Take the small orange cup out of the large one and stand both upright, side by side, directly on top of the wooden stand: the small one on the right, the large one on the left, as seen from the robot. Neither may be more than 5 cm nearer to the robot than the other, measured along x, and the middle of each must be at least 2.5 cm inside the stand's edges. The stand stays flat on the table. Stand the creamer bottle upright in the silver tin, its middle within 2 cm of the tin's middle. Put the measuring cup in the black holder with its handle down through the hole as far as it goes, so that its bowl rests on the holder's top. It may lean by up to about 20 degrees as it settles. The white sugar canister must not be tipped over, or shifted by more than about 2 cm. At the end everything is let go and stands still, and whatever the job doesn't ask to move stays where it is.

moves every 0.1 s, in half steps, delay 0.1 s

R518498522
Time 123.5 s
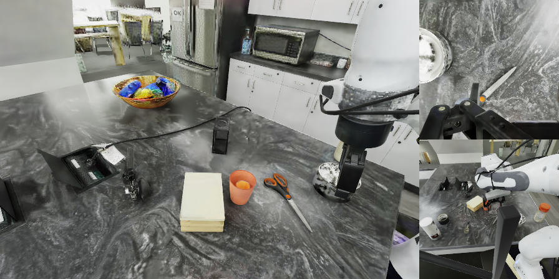C535 R575580325519598500446510416088e679495301

R535498545500500503500
R547496561
R547496555500500506500
R543498551
R544498556500500506500
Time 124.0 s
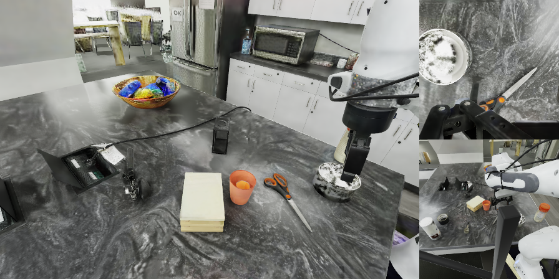C535 R584579336517599499446509417088e686498299

R544498556
R544496556500498506500
R543498554
R544498556502500504500
R544498556
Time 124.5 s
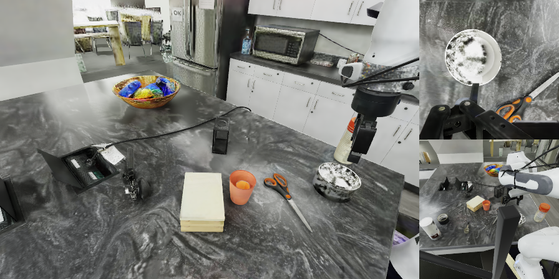C535 R595578350513599499446507416088e693501296

R543496554502500504500
R543496554499500504500
R544498556
R544498556502500504500
R544498553502500504500
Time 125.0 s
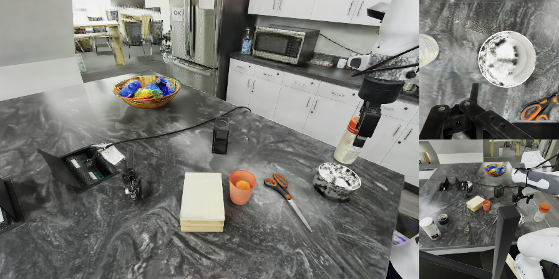C535 R606577364510600499445505417088e696504294

R544498553500498506500
R544498556
R543498557502500504500
R541496556
R541496556500500503500
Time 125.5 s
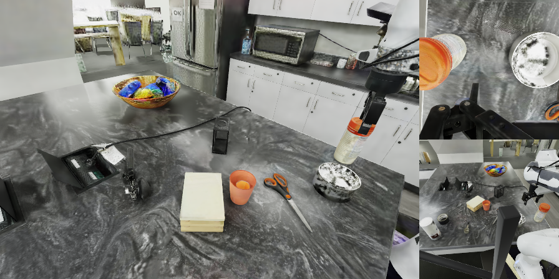C535 R617576378506600500445503417088e697505292

R541496556499500504500
R543496557
R544498556500498503500
R523498534
R519500530500500503500
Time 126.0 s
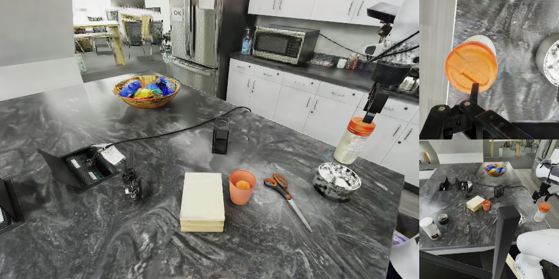C535 R628575391503600500445501416088e696504294

R522502530
R529502537
R517502523
R509504516
R512508516501500501500
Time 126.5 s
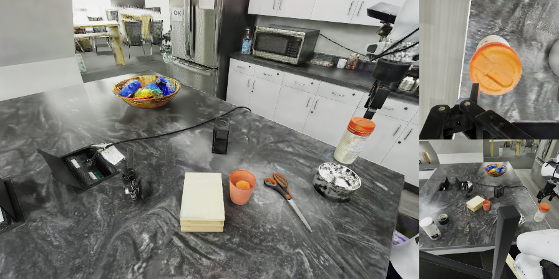C535 R632576397502600499445501417088e695502296

R514508518
R511508515
R508508512
R509508514
R511506515500500503500
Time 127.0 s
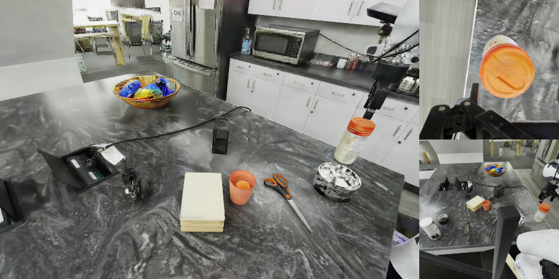C535 R635578401501600500445501417088e695502297

R508504512
R505502507
hold
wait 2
R504520498
R507534493
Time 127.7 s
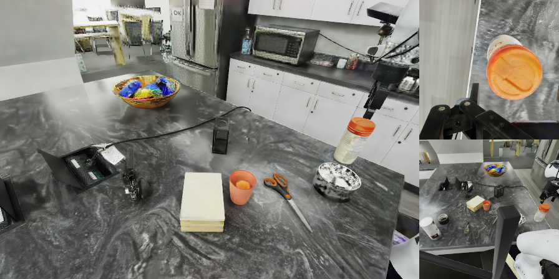C535 R636579402500600500445500417088e695502297

R508540491
R507528495
R504520498
R503518500
R500518500
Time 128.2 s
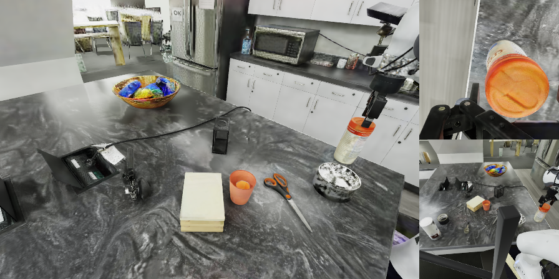C535 R637586401500600500445500417088e695502296

R501516501
R501516501
R501516501
R501510501500500500460
R501506501500500500460
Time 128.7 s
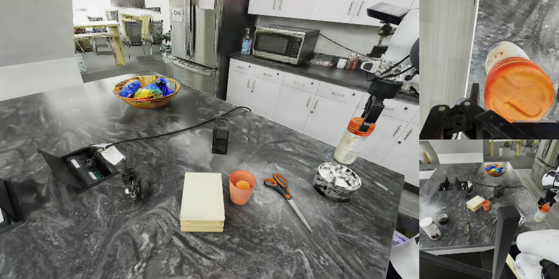C535 R637590401500600500445500416086e695502297

R501502501500500500460
R501502501500500500460
R500502500500500500460
R500502500500500500460
hold
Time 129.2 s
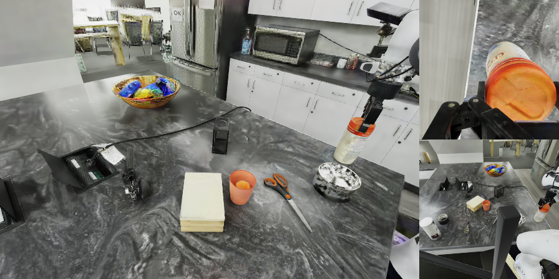C535 R637590401500600500445500417075e695502297

hold
R500476500
R499448499
R488428487
R478430470
R469450459
R466458454
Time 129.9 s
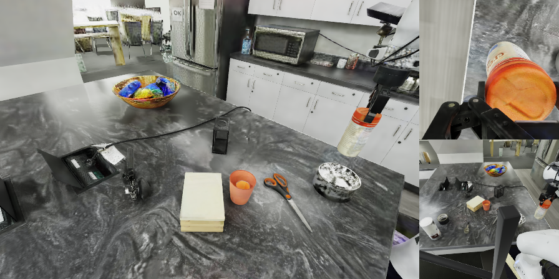C535 R635578398500600500445500416075e696503295

R462468450
R460474446
R459482444
R459484444
R460486446
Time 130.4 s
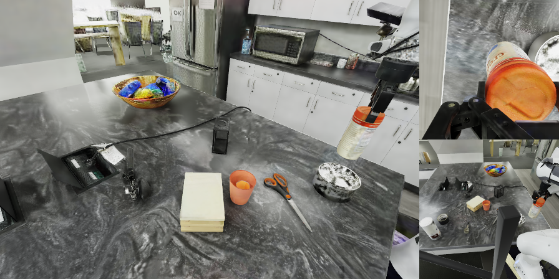C535 R625573386500600500445500416075e699506291

R460486446
R460484443
R460484443
R477490466
R480492471
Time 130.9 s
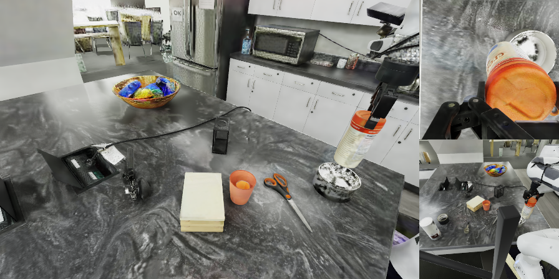C535 R615570373500600500445500416075e701508289

R480494469
R472492462
R484494473
R489496482
R489500482
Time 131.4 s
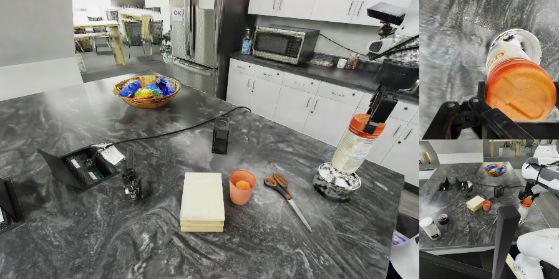C535 R610570367500600500445500416075e701508289

R487502478
R489500482
R492498485
R489498485
R489500485
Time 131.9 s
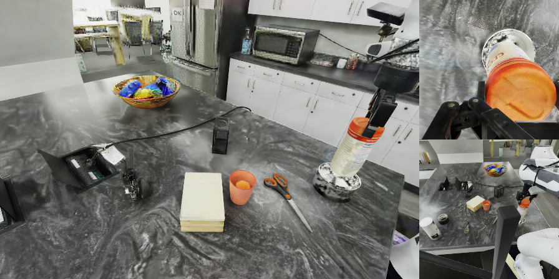C535 R608571364500600500445500416075e702509289

R492500488
R497498492
R497496495
R498494496
R500494494
R500494494
R500494494
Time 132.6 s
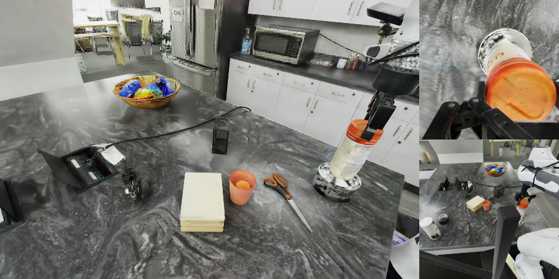C535 R607572363500600500445500416075e702509289

R498496496
R499498499
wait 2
R500514497
R500528497
R499534499
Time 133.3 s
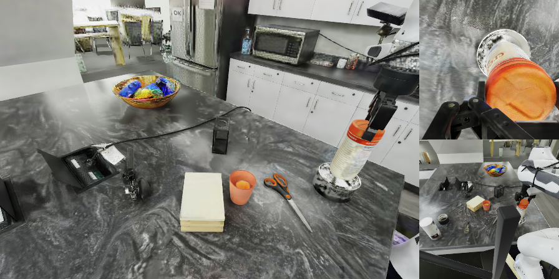C535 R607573362500600499445500416075e702509289

R499526501
R500516503
R500516503
R500516503
R503516503
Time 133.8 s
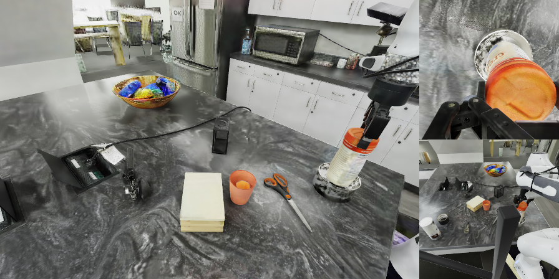C535 R606578361500600499445500416075e702509289

R503514503
R502510504
R502506504
R502502504501500501514
R502502504501500501512
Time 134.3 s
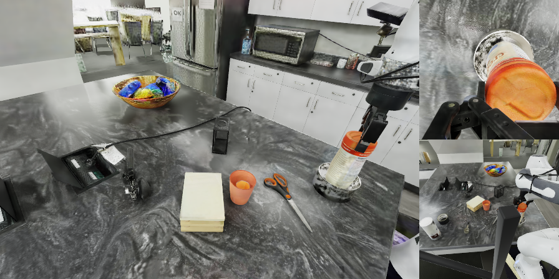C535 R606581361500600499445499416075e702509288

R503502503501500499512
R503504503501500499506
R501504501
hold
hold
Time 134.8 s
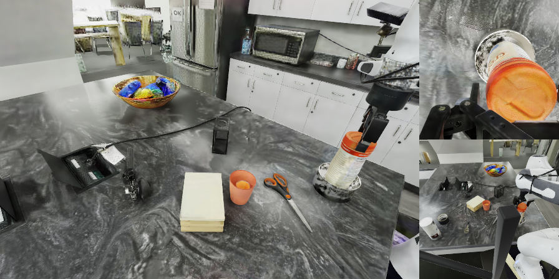C535 R607581362500600500445500416087e702509288

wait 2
R500472500
R497442500
R480428495
R463442491
R440478489499500499460
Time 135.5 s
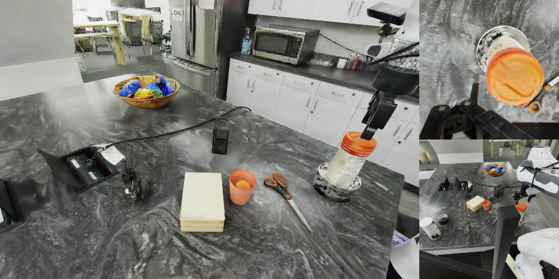C535 R604570362500600501445501417087e701508289

R433496488497500500460
R428512487497500500460
R430518488499500499460
R431522490500500500460
R433522488499500501460
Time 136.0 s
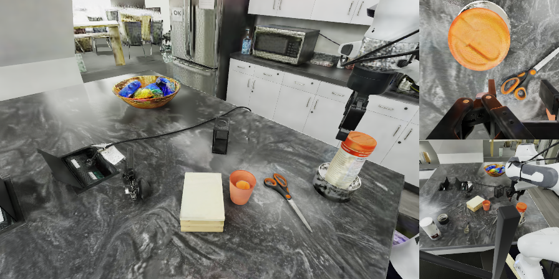C535 R587572359501600500445501416050e690500297

R433522488499500501460
R430522488500500500465
R430524488500500500475
R433524488497500500484
R434522490497500500494
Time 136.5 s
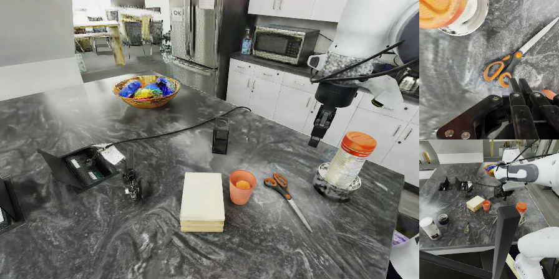C535 R570578357500600501445501416003e677494304

R431522490
R430522488
R430522488
R431522490
R431522490
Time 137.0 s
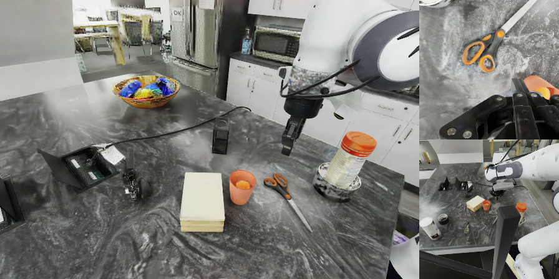C535 R553585355500600500445500416000e663492311

R431522490
R433522491
R460512494
R467512495
R467512495
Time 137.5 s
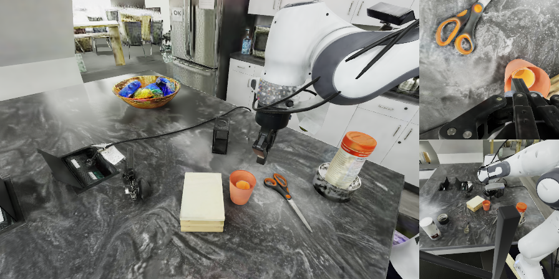C535 R539590352500600499445500416000e649492317

R457518494
R472514499
R484506499
R487508496
R483514495
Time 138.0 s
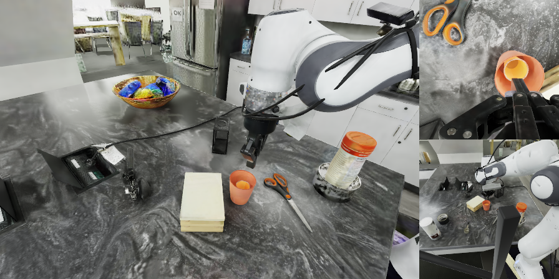C535 R532594352500600499445500416000e643493319

R483514498
R487508499
R489504498
R487508496
R487510499
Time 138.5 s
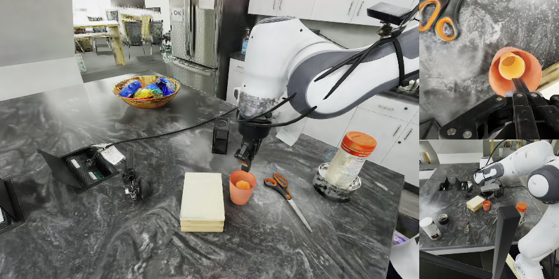C535 R529597351500600499445500416000e640494321

R493506499
hold
R499496499
hold
hold
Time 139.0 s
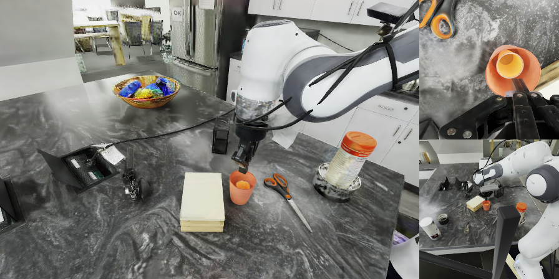C535 R527598351500600499445500416000e638494321

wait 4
R510520495
R518542489
R512554492
R503544497
R496534502
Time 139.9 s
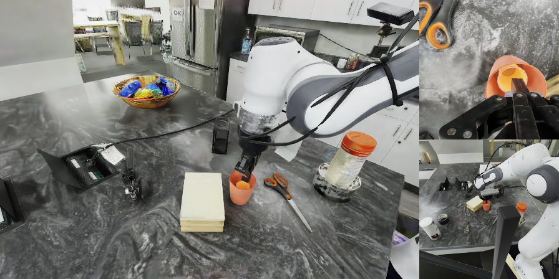C535 R530605349501600500445500416000e638494321

R496530502
R499526501
R499518501
R499516501
R496516502
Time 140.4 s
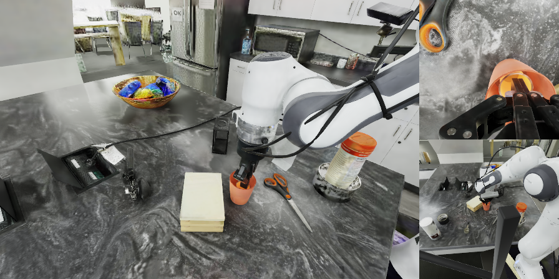C535 R530611349501600500445500416000e636495323

R497518500
R499516501
R499510501501500501514
R497506500501500501513
R497504500500500500509
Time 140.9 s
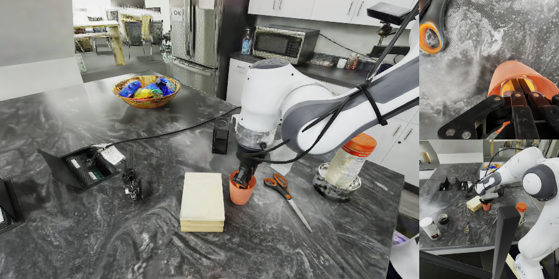C535 R530614350500600500445500416006e634495323

R499504499
R499504501
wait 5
R500476500
R500450500
R501428499
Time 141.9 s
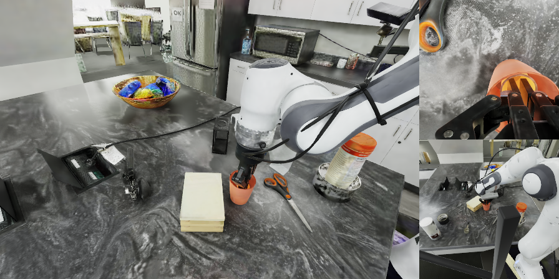C535 R529612350500600500445500416009e635495323

R505426497
R503436497
R500436497
R491434498
R486436498
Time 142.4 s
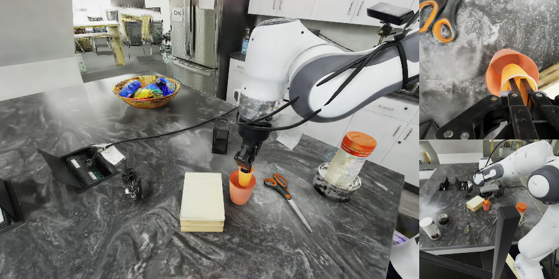C535 R529595350500600500445500416009e639494321

R464456498
R449474497
R436500497
R438510501
R446514500
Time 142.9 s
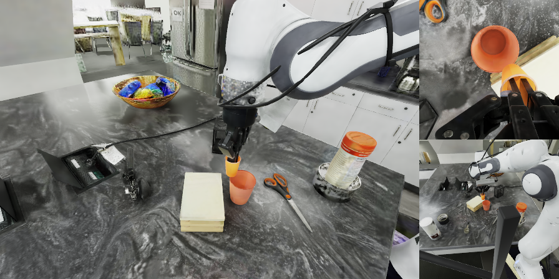C535 R517589350500600499445500416009e633496323

R458514502
R467512500
R483504498
R486502498
R487504499
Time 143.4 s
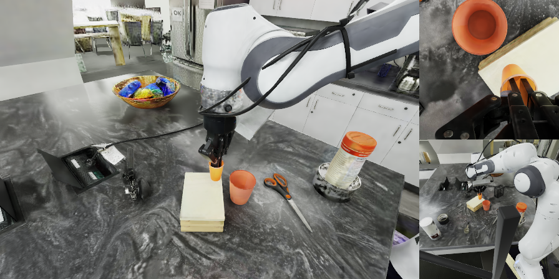C535 R509593350501600499445500416009e624500327

R483508501
R484508499
R487502499
R489502498
R487504499
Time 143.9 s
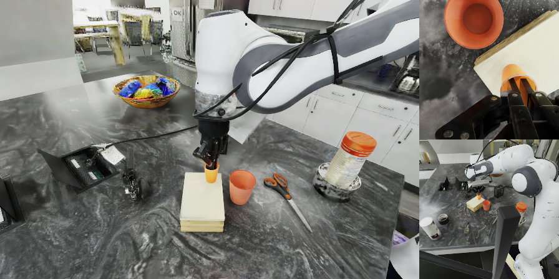C535 R505595350501600499445500416009e621502328

R490504502
R494498500
R499494499
R500494500
R500496500
R501496499
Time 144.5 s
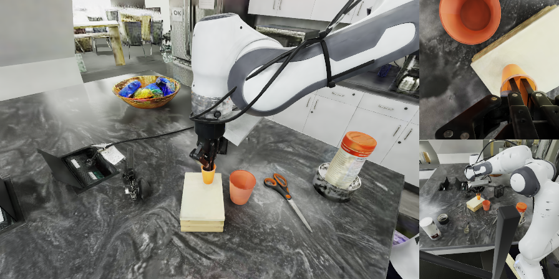C535 R504596350500600500445500416009e619503328

hold
hold
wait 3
R499506501
R500512503
R499518504
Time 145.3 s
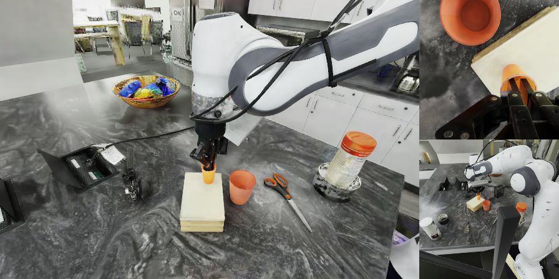C535 R504596350501600500445500416009e619503328

R497518503
R497514503
R499506501
R499502501
R497502500500500500496
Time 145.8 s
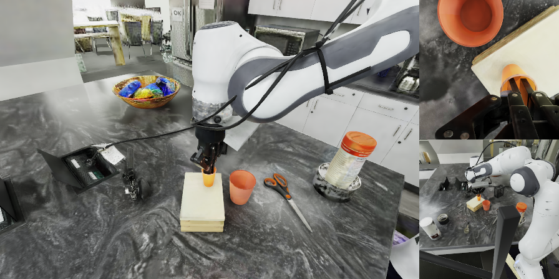C535 R504599350501600500445500416009e619503328

hold
hold
hold
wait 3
R503476500
R507450501
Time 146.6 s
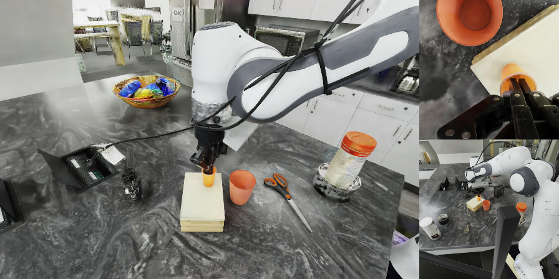C535 R504599350501600500445500416005e619503328

R533456500
R556480497
R565514496499500501540
R561520498500500503540
R556520497499500501540
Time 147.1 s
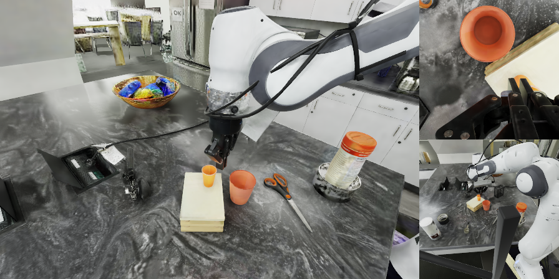C535 R514594350501600501445501417013e627498325

R547518499499500501540
R535512499499500501540
R521506497499500501540
R517504496499500501540
R520506499499500501534
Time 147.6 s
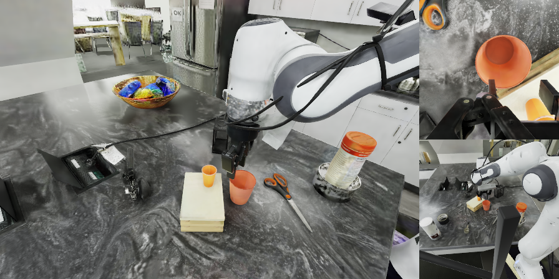C535 R523597350500600500445501417058e635495323

R523508499500500500525
R518506498499498501515
R515504498499498501506
R517504499
R517504499
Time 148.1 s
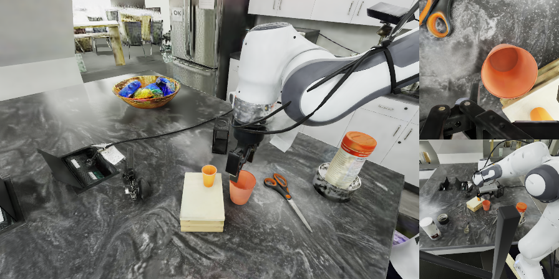C535 R527599350500600500445500416088e637494322

R513502498
R507502498
hold
hold
hold
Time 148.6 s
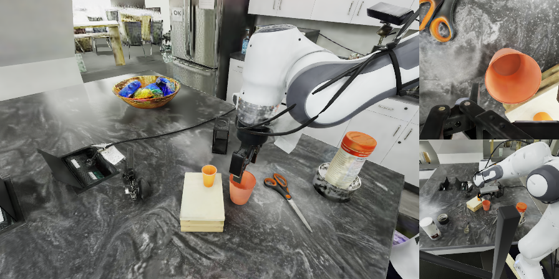C535 R528599350500600500445500416088e639494321

hold
hold
hold
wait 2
R500518500
R500532500
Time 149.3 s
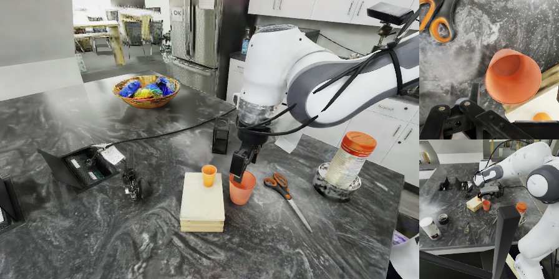C535 R529600350500600500445500416088e639494321

R499540501
R496530502
R497520503
R499516501
R497518503
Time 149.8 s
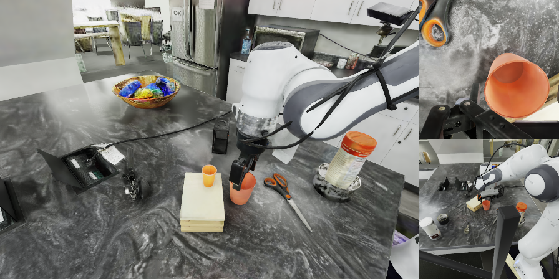C535 R529607350500600499445499416088e637495322

R497516503
R497516503
R499514501
R499508501501502499460
R499504501501502499460
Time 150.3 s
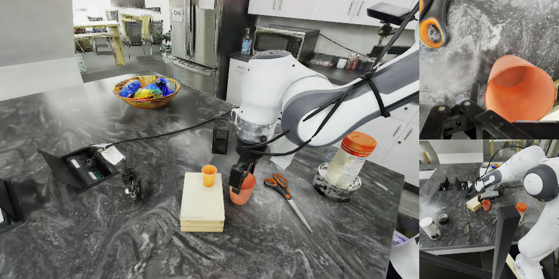C535 R529610350500600499445499416086e635495323

R499502501501500499460
R499504501501500499460
R499504501501500499460
R499504501501500499460
hold
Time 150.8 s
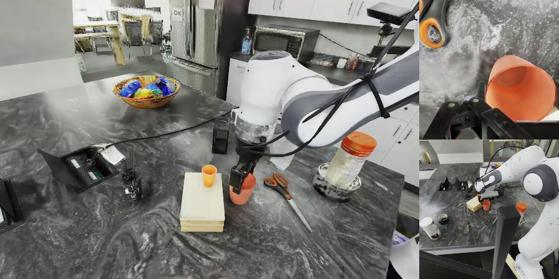C535 R529610350500600500445500417075e635495323

hold
hold
hold
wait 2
R500476500
R499450499
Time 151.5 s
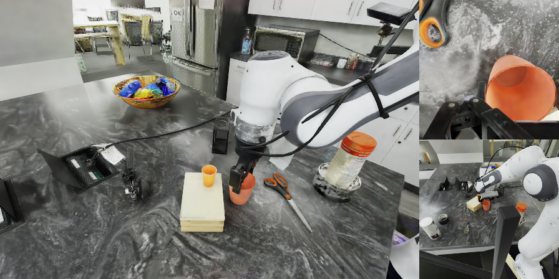C535 R529610350500600500445500417075e635495323

R497428492
R495428482
R484444470
R477452463
R471460455
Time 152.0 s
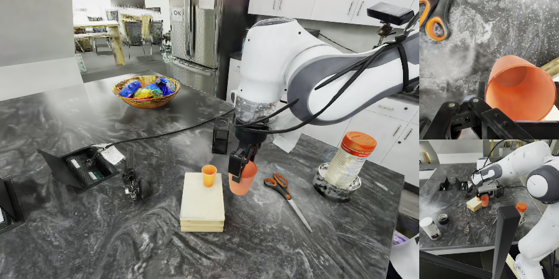C535 R526595346500600501445501417075e638494321

R466468451
R456478456
R453480463
R443484474
R441486479
